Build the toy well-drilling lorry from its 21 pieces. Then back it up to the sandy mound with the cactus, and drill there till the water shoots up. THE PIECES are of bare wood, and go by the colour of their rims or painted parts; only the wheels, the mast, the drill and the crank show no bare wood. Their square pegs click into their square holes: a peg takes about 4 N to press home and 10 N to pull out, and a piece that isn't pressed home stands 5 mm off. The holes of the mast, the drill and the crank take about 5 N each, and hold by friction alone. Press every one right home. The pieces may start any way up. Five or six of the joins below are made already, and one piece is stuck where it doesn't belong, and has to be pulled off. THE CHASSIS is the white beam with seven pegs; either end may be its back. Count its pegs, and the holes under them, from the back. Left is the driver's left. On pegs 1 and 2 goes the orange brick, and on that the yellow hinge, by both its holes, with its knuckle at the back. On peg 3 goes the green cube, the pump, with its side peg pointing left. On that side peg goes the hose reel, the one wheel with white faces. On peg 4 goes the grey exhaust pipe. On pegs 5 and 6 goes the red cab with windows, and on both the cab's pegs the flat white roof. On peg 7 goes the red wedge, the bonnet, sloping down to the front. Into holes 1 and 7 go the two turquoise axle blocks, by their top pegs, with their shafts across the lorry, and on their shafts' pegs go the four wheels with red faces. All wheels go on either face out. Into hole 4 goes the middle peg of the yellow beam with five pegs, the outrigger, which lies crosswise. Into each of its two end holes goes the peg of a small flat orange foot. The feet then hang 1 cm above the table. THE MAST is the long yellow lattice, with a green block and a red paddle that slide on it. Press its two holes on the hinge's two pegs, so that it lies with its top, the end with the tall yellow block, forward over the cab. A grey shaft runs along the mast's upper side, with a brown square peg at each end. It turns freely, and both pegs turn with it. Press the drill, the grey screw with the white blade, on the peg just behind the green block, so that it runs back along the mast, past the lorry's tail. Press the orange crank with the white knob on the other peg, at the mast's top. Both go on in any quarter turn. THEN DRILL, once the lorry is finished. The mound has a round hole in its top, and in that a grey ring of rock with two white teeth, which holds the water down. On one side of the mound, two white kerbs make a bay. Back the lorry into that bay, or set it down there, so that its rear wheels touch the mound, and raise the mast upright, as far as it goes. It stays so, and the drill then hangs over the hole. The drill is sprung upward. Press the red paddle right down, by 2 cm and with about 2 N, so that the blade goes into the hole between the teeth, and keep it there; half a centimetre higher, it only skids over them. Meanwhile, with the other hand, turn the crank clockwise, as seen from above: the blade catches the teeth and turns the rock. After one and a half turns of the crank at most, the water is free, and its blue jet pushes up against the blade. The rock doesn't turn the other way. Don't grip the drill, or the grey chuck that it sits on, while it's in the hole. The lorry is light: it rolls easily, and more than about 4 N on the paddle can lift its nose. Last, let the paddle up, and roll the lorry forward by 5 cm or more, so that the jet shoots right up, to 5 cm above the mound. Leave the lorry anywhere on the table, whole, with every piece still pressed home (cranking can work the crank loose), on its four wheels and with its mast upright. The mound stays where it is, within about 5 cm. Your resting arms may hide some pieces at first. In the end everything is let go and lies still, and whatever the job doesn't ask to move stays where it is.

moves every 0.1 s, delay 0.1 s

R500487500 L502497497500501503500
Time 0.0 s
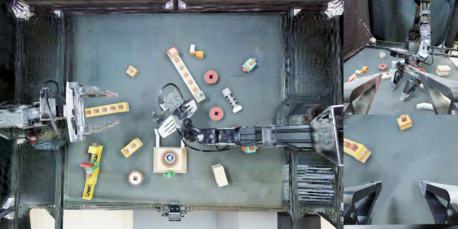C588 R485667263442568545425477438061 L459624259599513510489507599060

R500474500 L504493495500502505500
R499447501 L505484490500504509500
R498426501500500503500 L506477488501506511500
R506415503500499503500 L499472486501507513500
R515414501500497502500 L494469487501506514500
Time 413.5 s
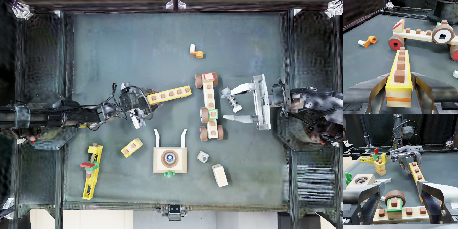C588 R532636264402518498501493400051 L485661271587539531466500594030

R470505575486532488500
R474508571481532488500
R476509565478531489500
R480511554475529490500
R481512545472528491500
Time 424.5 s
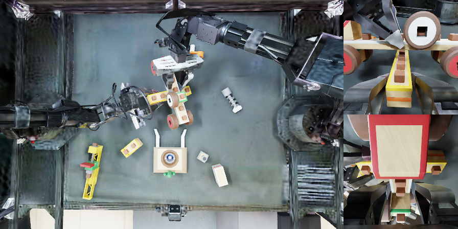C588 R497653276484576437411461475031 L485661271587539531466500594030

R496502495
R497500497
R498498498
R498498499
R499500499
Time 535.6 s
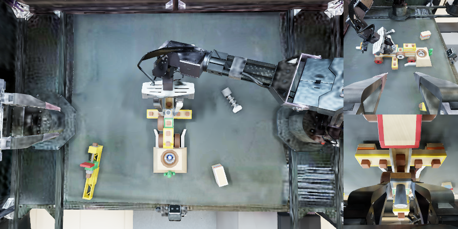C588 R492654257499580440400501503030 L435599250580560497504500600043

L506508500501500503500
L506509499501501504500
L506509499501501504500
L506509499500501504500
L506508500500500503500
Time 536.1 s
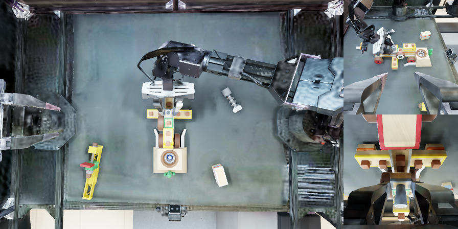C588 R492654257499580439400501503030 L435599250580560497504500600043

L506509501501500504500
L506509500501500504500
L506509500501500504500
L506509499500500504500
L506509499500501504500
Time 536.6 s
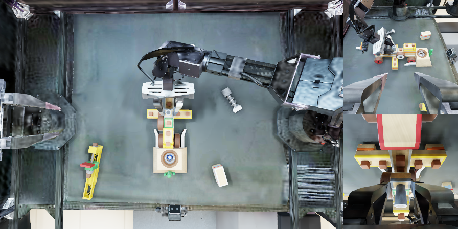C588 R492655257499580439400501503030 L435599250580560497503500600043

L506508499501501503500
L506509500501500504500
L506509500501500504500
R501499499500501499490 L506508499501500504500
R501498499 L506508499500501504500
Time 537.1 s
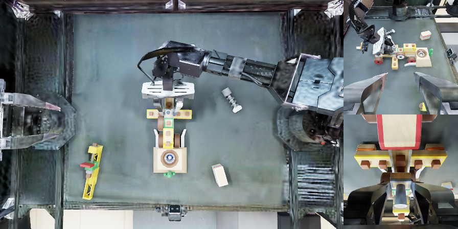C588 R492655257499580439400501503030 L435599250580560498503500600043

R500498499 L506508498500501503500
L506509500500500504500
R501498499 L506508500501500503500
R501499499 L506508500501500503500
L506508499501501503500
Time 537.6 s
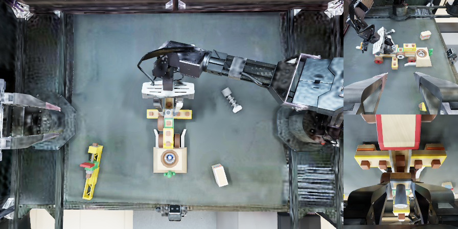C588 R492655257499580439400501504030 L435599250580560497503500600043

R501498499 L506508499500501504500
R500498499 L506508499501501503500
R500498499 L506508500501500503500
L506508500501500504500
L506508499500501504500
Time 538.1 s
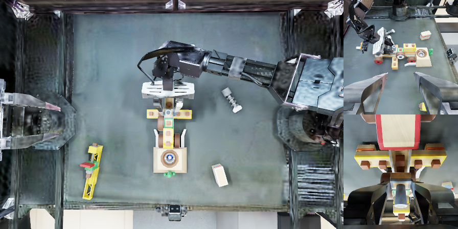C588 R492655257499580439400501504030 L435599250580560497504500600043

L506508499500500503500
L506508500500500503500
L506508500501500503500
L506508500501501503500
L506508500501500503500
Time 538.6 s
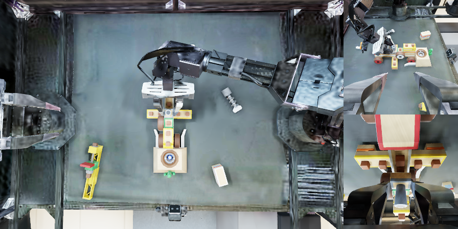C588 R492655257499580439400502504030 L435599250580560497504500600043

L506508499500500503500
L506508499500500503500
L506508499501501504500
L506509499501501504500
L506508499501501503500
R501501499 L506508499501501503500
R501503498499500499490 L506508499501501504500
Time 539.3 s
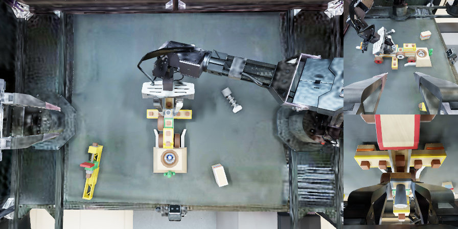C588 R492655257499580440400502504030 L435599250580560497503500600043

R500504499 L506508499501501503500
R501505499 L506509500501500504500
R500507499 L506508499500501503500
R501508499 L506508499501501503500
R501509499 L506508500501500504500
R502510500500499498490 L506508500501500503500
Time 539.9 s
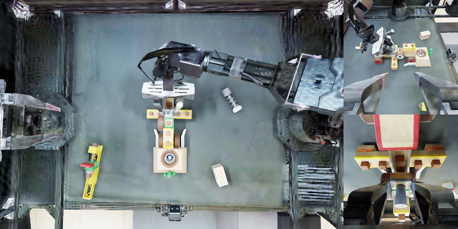C588 R492655257498580440400501505030 L435599250580560497504500600043

R503510500 L506508499500501503500
R502511501501499498490 L506508499500501503500
R503511500 L506508500500500504500
R502511501 L505509500501500504500
R502510501 L506508500501500503500
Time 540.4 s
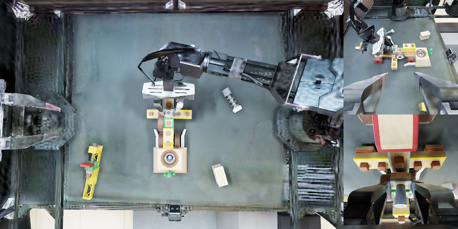C588 R492655257499580440400502505030 L435599250580560497504500600043

R502510501 L506507499501500503500
R502510502 L506508499501501504500
R503510501 L505509498501501504500
R502510501 L505509499500501504500
R502510501 L506508500500500503500
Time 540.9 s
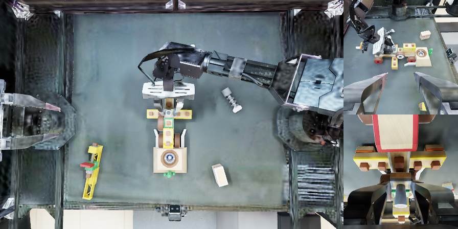C588 R492655257499580440400502505030 L435599250580560497504500600043

R502510501 L506507500501500503500
R502510501 L506508500501500503500
R502510501 L506508499501501503500
R502510501 L506508499501501503500
R502510501 L506507500500500503500
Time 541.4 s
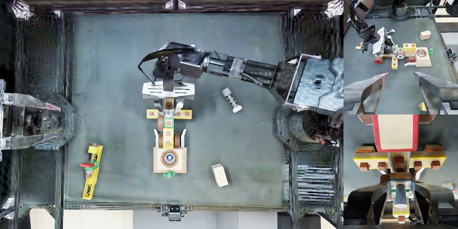C588 R492655257499580440400502505030 L435599250580560497504500600043

R501500501498499499490 L506508500500500503500
R499489501496500499490 L506508500501500504500
R498489502496500499490 L506509500501500504500
R497493503 L506508500501501503500
R497499503 L506508499501501503500
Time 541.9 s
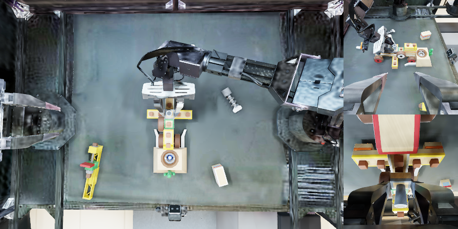C588 R492653256501579438400503503030 L435599250580560497504500600043

R498503503 L506508500501500504500
R497502502 L506508500501500503500
R498501503 L506508499500501503500
R498503503 L506508499500501503500
R497502503 L506508500500500503500
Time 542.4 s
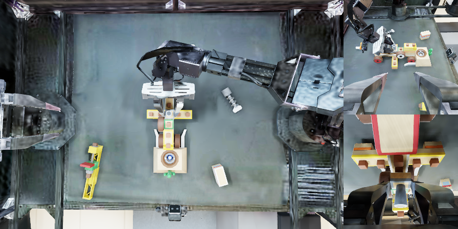C588 R492653256501579438400503503030 L435599250580560497504500600043

R497503504 L506508500501500503500
R497503504 L506509500501500504500
R496502503 L506508499501501504500
R497501502 L506508499500501504500
R496500502 L506508499500500503500
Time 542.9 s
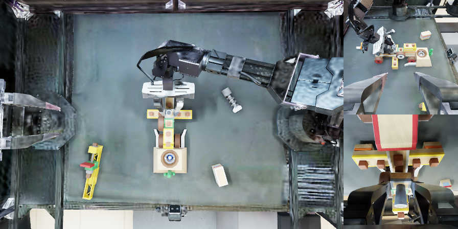C588 R492654257501578438400504504030 L435599250580560497504500600043

R496501502 L506508500501500503500
R497500502 L506508500501500503500
R497500502 L506508499501501504500
R496501502 L506508499500500504500
R496500502 L506508499500500503500
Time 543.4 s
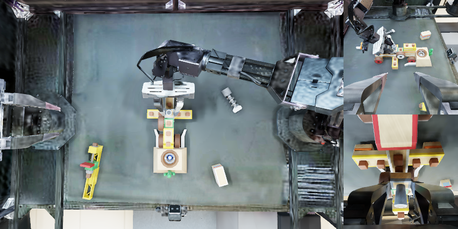C588 R492654257501578438400504504030 L435599250580560497503500600043

R496500502 L506508499500501503500
R496501502 L506508499501501503500
R496500502 L506508500501500503500
R497500502 L506508500501500504500
R497500501 L506508499501501504500
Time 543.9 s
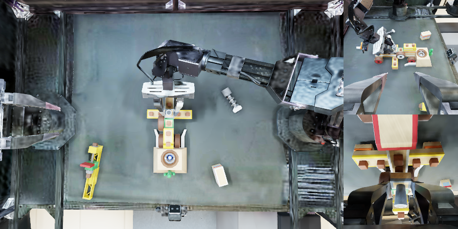C588 R492654257501578438400504504030 L435599250580560497503500600043

R497500501 L506508499500501503500
R497500501 L506508499500500503500
R497500502 L506508500500500503500
R497499501 L506508500501500504500
R498499501 L506508500501500504500
